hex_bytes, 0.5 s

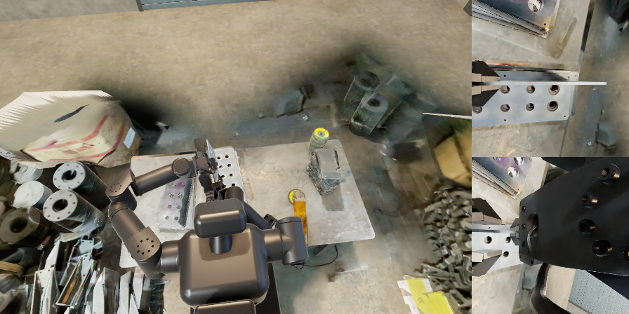R -128 1134 568, -7 48 87, 96 -22 19, 33. L -145 1172 645, 12 92 36, 96 -20 20, 4. Camera 1363, -2 85 52, 100 2 0

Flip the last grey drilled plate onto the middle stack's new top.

7EC7EC7FC8087F67F7AEC7FB80780B800800800FFF
